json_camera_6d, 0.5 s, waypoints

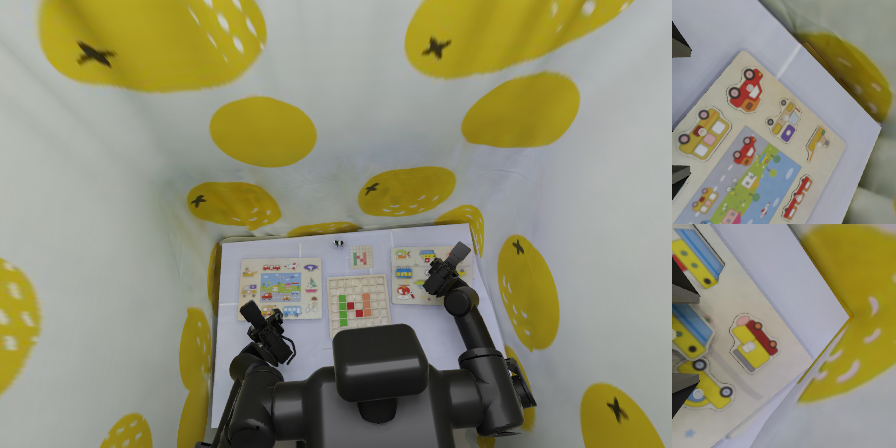R 398 157 1233, 40 -6 92, 75 60 -28, 53. L -240 321 1130, -34 -6 94, 78 -58 24, 79. Camera 1249, -2 -41 -91
{"right": {"position": [0.398, 0.157, 1.233], "rotation": [0.530, -0.799, -0.284, 0.749, 0.598, -0.285], "gripper": 0.053}, "left": {"position": [-0.240, 0.321, 1.130], "rotation": [-0.527, -0.813, -0.247, 0.778, -0.579, 0.244], "gripper": 0.079}}

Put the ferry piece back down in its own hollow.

{"right": {"position": [0.395, 0.164, 1.252], "rotation": [0.531, -0.801, -0.277, 0.753, 0.595, -0.279], "gripper": 0.014}, "left": {"position": [-0.240, 0.321, 1.130], "rotation": [-0.527, -0.813, -0.247, 0.778, -0.579, 0.245], "gripper": 0.080}}
